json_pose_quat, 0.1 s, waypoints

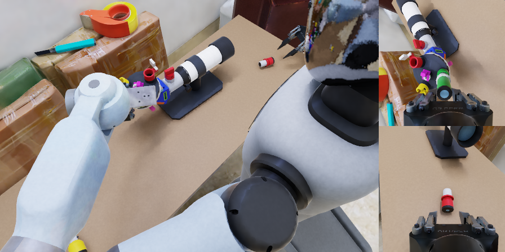R 331 -544 514, 36 64 -68, 92 -37 14, 45. L 437 124 735, 42 -39 -82, -65 50 -57, 30. Camera -15 357 1415, 36 -37 -86, -72 -70 0
{"right": {"position": [0.331, -0.544, 0.514], "rotation": [0.166, -0.744, -0.537, -0.362], "gripper": 0.045}, "left": {"position": [0.437, 0.124, 0.735], "rotation": [0.110, -0.414, 0.860, -0.279], "gripper": 0.030}}

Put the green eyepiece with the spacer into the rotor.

{"right": {"position": [0.330, -0.544, 0.513], "rotation": [0.166, -0.745, -0.536, -0.361], "gripper": 0.046}, "left": {"position": [0.440, 0.117, 0.725], "rotation": [0.108, -0.418, 0.859, -0.275], "gripper": 0.000}}
